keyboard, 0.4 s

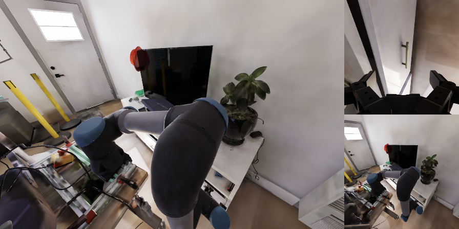R 125 814 309, -7 79 61, -67 42 -62, 85. Camera 1128, -4 54 84, 100 7 0

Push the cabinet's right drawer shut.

esc
